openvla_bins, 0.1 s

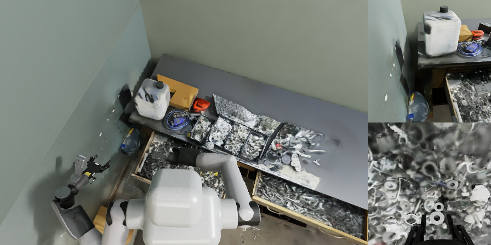R -68 297 1466, -2 38 93, 43 -83 35, 34. L -432 197 1155, 31 -48 82, 92 37 -13, 70. Camera 1293, 0 -40 -91

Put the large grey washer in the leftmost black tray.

128 129 130 129 128 128 123 128 128 128 128 128 128 255
